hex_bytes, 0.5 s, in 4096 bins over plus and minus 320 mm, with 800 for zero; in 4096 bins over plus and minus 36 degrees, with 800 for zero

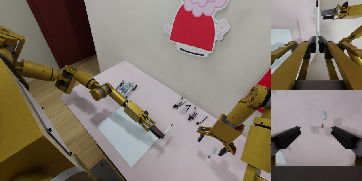R 350 694 269, 0 100 -1, 76 -1 -65, 89. L 123 676 319, 74 25 -63, 18 -97 -16, 8. Camera 764, 0 74 68, 100 0 0

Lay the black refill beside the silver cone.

7F974D79681A7FE801011800800800800800800FFF
